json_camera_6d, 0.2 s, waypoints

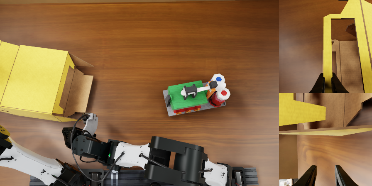R -259 138 851, -77 -28 58, 49 32 81, 23. L -565 -89 839, 9 -43 90, 99 14 -4, 9. Camera 917, 0 -31 -95
{"right": {"position": [-0.259, 0.138, 0.851], "rotation": [0.407, -0.907, 0.109, 0.494, 0.319, 0.809], "gripper": 0.023}, "left": {"position": [-0.565, -0.089, 0.839], "rotation": [0.106, -0.893, -0.439, 0.990, 0.135, -0.037], "gripper": 0.009}}

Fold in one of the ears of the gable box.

{"right": {"position": [-0.259, 0.138, 0.859], "rotation": [0.415, -0.901, 0.126, 0.502, 0.342, 0.795], "gripper": 0.024}, "left": {"position": [-0.565, -0.089, 0.840], "rotation": [0.105, -0.893, -0.438, 0.990, 0.135, -0.038], "gripper": 0.000}}
